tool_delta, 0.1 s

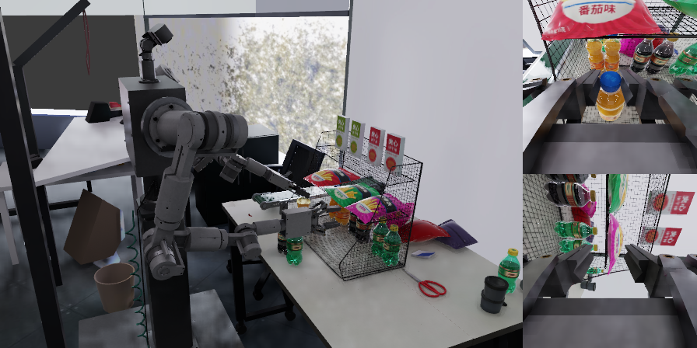R 262 645 1338, 93 3 37, 1 -100 4, 46. L 180 686 1646, 78 54 31, 37 0 -93, 28. Camera 862, 0 34 94, 100 0 0

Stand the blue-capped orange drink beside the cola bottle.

R500500500500500500502 L497501493500501500484
